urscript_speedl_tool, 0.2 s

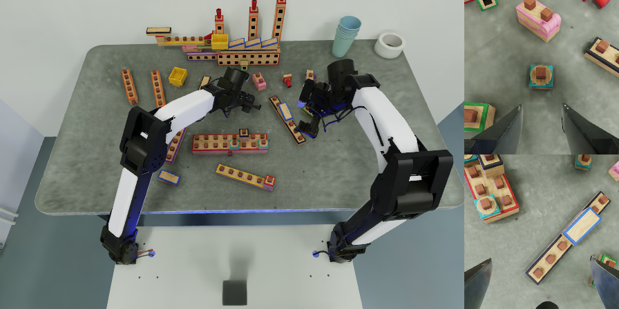R 202 672 494, -39 87 30, 39 -14 91, 86. L 26 752 628, 30 75 59, 88 1 -47, 35. Camera 823, -1 88 48, 100 1 0

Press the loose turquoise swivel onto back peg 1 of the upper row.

speedl(in_tool([0.000, 0.000, 0.000, 0.00, 0.00, 0.00]), a=5) # right
rq_move(5) # right
speedl(in_tool([0.005, -0.008, 0.028, -0.02, 0.06, 0.03]), a=5) # left
rq_move(159) # left
